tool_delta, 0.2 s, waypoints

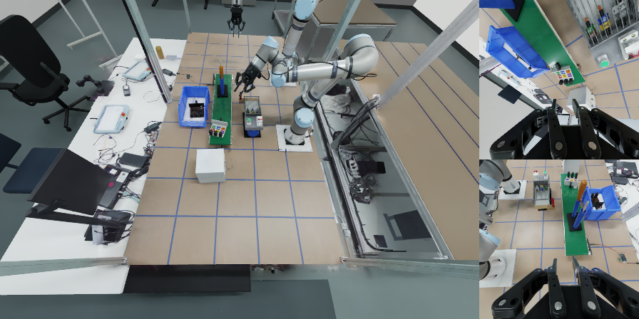R 2 661 1478, -1 91 -41, -100 0 3, 37. L 22 692 863, -55 76 -34, 76 29 -59, 38. Camera 1032, 4 87 49, 100 -5 0

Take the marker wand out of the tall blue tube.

R485432502500502501499 L500500500500500500501
